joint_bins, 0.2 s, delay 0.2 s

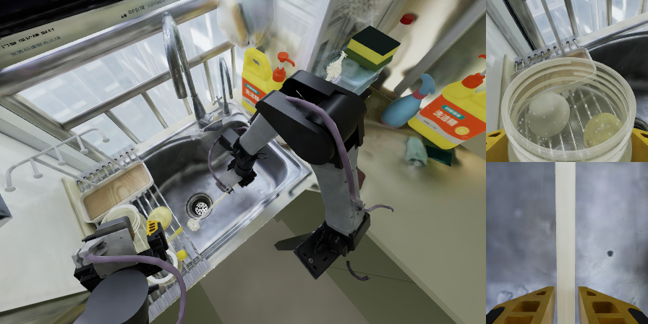R joints 8 126 57 -17 -11 -89, 324 -229 -114, 3 20 -98, 99 13 6, 15. L joints -59 81 39 4 -45 -14, 286 72 145, 90 -10 -42, -21 -95 -23, 75. Camera 122 -97 533, 36 -27 -90, -60 -80 0

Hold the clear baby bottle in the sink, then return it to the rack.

135 137 126 141 121 137 0 130 150 115 163 124 125 92
